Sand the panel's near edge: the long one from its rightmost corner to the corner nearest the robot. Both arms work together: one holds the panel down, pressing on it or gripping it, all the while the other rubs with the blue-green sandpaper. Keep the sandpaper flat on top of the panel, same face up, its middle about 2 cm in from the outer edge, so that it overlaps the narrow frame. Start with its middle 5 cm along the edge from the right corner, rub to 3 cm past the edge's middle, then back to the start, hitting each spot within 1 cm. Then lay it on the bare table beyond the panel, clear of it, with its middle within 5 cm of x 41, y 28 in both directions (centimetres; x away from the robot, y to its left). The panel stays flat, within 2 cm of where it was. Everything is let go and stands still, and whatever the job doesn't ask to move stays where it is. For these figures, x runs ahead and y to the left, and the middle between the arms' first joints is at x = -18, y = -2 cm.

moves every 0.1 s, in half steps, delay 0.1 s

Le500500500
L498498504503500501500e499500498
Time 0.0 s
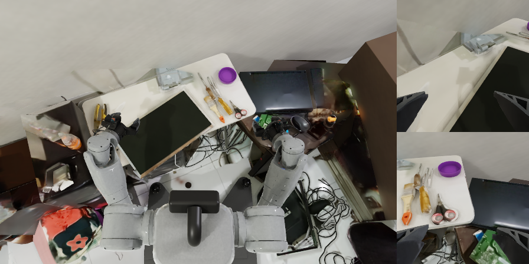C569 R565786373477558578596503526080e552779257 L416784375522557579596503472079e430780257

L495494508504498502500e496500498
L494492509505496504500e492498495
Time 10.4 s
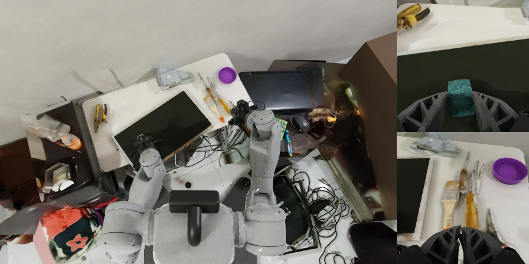C569 R529794388458572556581502559004e554775280 L432806356470569566591499542026e426778241

R405518544493476493500e462474571 L622500532498548501490
R397518543494474494500 L622502532500548500490e457496563
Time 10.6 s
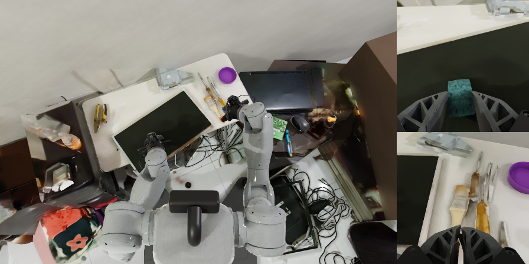C569 R520796392456575550576501565004e551773287 L444806359482569570597500525026e423777244

R403520542493476493500 L622502532500550500490e451492573
R403522542495478492500 L617502532502550503490
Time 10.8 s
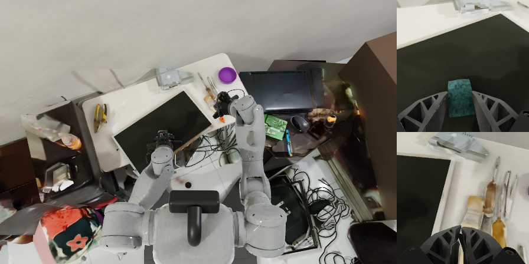C569 R511798396454577544570501571004e547770293 L457806363495569572600499508026e420777250

R405524544495480492500 L620504533501548502490
R407528540496484493500 L616510531501548502490
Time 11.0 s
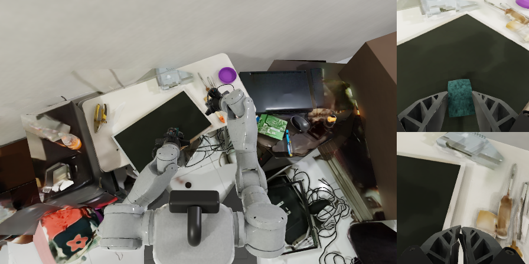C569 R501801400453579539565501576004e543765300 L470807366508569572599499490026e417777258

R413528538497486495500 L616510534501546502490e480478600
R427530530496490498500 L601514529499540503490e484474598
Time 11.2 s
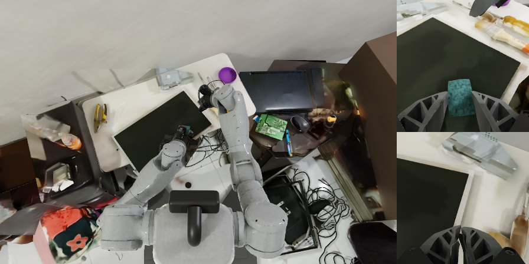C569 R493805404453581536560500580004e537761305 L482808369521569570596498473026e416775266

R438528525497494499500 L586512528502536503490
R454522517 L562514520501526502490
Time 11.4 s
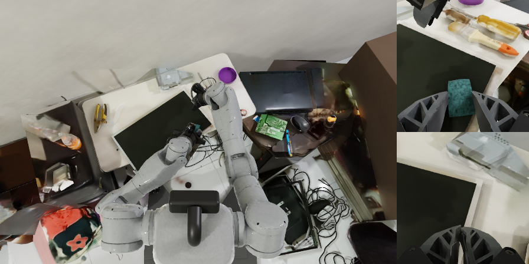C569 R486808407453582534558500581004e533756309 L493809371530569566591499459026e415773275

R465516512 L543512516501516502490
R483506506 L524506508501508502490
